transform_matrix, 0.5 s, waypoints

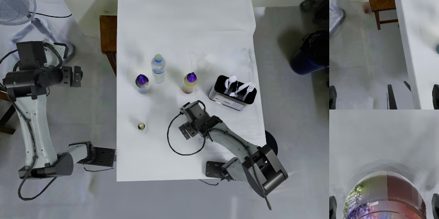R 196 -130 25, 19 17 -97, 68 -73 0, 98. L 271 357 318, 47 0 -88, 0 -100 0, 98. Camera 2 0 1081, 23 0 -97, 11 -99 2
right matrix: 0.705 0.683 0.191 0.196 0.661 -0.731 0.173 -0.130 0.258 0.004 -0.966 0.025; gripper: 0.098
left matrix: 0.883 -0.001 0.469 0.271 -0.002 -1.000 0.003 0.357 0.469 -0.003 -0.883 0.318; gripper: 0.098

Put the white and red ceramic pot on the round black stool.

right gripper: 0.026
